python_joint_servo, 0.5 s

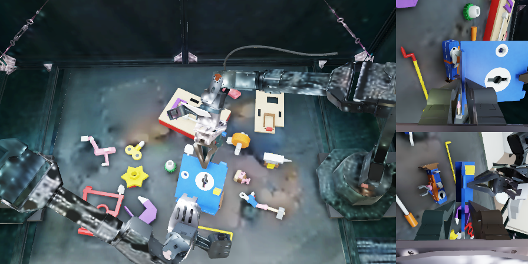R joints -24 16 8 48 78 -14, 13 -50 153, -70 20 -68, -61 33 72, 20. L joints -28 34 -6 52 72 -30, -83 -24 95, 66 -35 -66, 65 -17 74, 4. Camera -313 -21 961, 45 -1 -89, -1 -100 1
right.servo_j([-0.417, 0.284, 0.139, 0.845, 1.363, -0.242])
right.gripper.move(0.020)
left.servo_j([-0.489, 0.591, -0.107, 0.901, 1.258, -0.530])
left.gripper.move(0.004)

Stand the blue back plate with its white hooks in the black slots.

right.servo_j([-0.417, 0.284, 0.139, 0.847, 1.363, -0.243])
right.gripper.move(0.000)
left.gripper.move(0.000)
